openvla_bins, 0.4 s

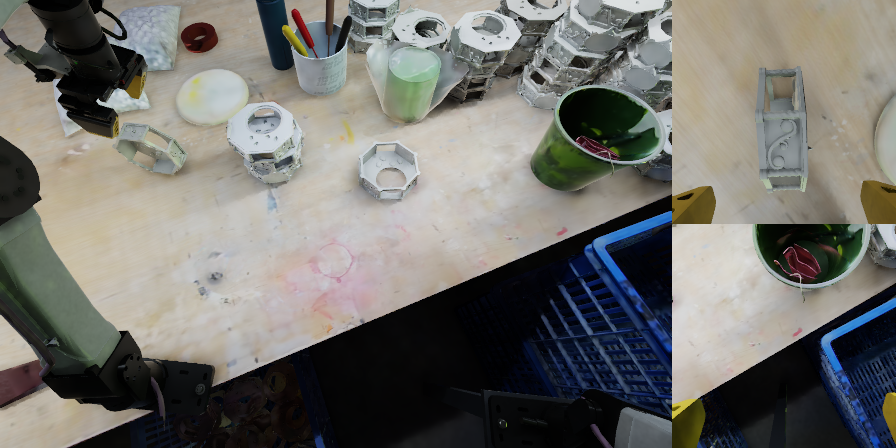R 387 -67 283, 8 -5 100, 99 9 -7, 94. L -359 -191 527, -21 37 90, 17 -90 41, 78. Camera 554, -3 -41 -91

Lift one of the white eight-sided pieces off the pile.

128 128 128 128 128 128 255 125 134 142 128 128 128 210
